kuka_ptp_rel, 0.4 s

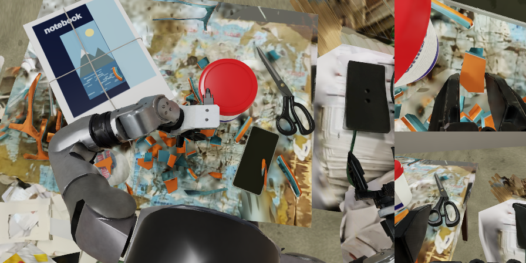R joints 2 -25 -56 -33 18 54 66, 237 -279 174, 89 35 -27, 36 -93 -5, 81. L joints -42 53 -38 -32 -31 65 -40, 228 47 61, 10 -56 -82, -98 -18 1, 23. Camera 63 20 704, 24 6 -97, 26 -97 0

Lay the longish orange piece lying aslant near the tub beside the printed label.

L: PTP_REL {A1 9.54, A2 12.82, A3 4.09, A4 -7.14, A5 -0.25, A6 -8.82, A7 -3.40}
L: GRIP(11.1)
